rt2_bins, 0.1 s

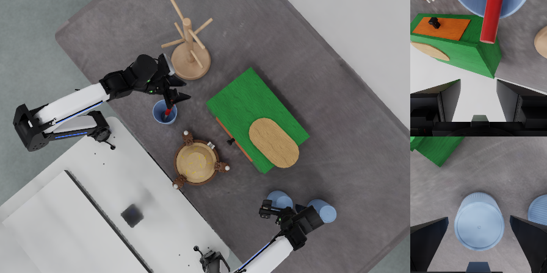R 311 -307 90, 26 21 -94, 62 -78 0, 87. L 307 179 180, 61 -54 -59, 35 84 -41, 51. Camera 176 -70 1286, 7 9 -99, 75 -66 0

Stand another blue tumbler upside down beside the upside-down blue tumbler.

0 128 128 128 128 128 128 104 128 128 128 128 128 128 110
